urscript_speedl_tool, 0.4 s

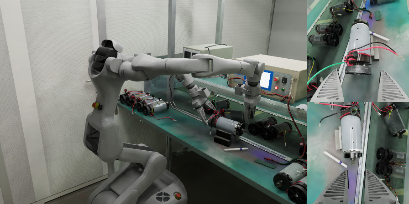R 551 622 1421, 13 96 25, 70 -27 66, 47. L 372 693 1594, 55 82 -15, -63 29 -71, 119. Base. Camera 815, 0 34 94, 100 0 0

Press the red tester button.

speedl(in_tool([-0.017, 0.037, -0.105, -0.21, -0.20, 0.10]), a=5) # right
rq_move(172) # right
speedl(in_tool([-0.007, -0.007, -0.010, -0.17, 0.21, -0.14]), a=5) # left
rq_move(0) # left
set_base([0.000, 0.000, 0.000])
